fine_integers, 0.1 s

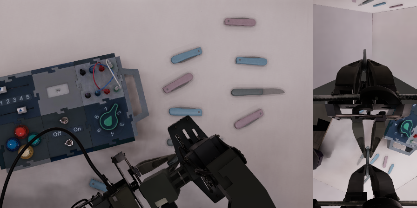R 251 -138 216, 1 0 -100, 87 50 1, 6. L 237 -109 191, 50 -86 -1, 86 50 -1, 9. Camera 301 -4 844, 8 -11 -99, -4 -99 11
25096,-13830,21588,15644,27125,136,591,23706,-10943,19142,8124,14304,-8163,876

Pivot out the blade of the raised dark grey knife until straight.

25064,-13501,20708,15590,27305,-188,0,23714,-11237,19604,8101,14104,-8218,0
